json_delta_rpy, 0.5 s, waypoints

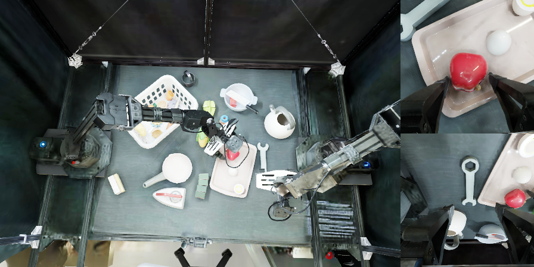R -76 -239 129, 30 0 -95, -1 100 0, 59. L 24 -102 21, -34 -47 -82, -80 60 -1, 58. Camera -233 18 1056, 30 0 -95, 3 -100 1

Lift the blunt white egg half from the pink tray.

{"right": {"position": {"x": 0.0, "y": 0.1, "z": 0.1}, "rotation": {"roll": 0.1, "pitch": 0.0, "yaw": 0.0}, "grip": 1.00}, "left": {"position": {"x": 8.1, "y": 19.7, "z": 56.2}, "rotation": {"roll": -1.7, "pitch": 0.7, "yaw": 1.9}, "grip": 1.00}}
